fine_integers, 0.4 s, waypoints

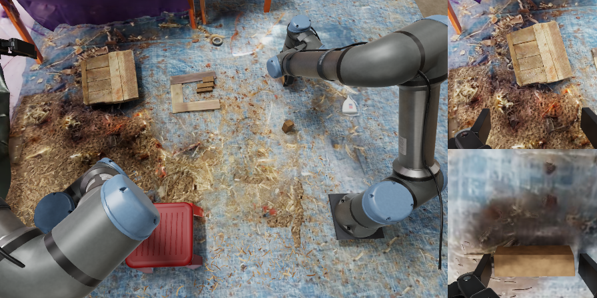R 644 -299 10, 0 0 -100, -99 -14 0, 87. L 376 527 474, 49 1 -87, -2 -100 -2, 88. Camera -162 7 1031, 41 -2 -91, -4 -100 0
64436,-29876,1007,-23663,20606,-51,8687,37563,52740,47440,-30275,306,-7973,8759

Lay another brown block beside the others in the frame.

64447,-29907,944,-23708,20645,-34,3680,37563,52740,47442,-30275,306,-7973,8760
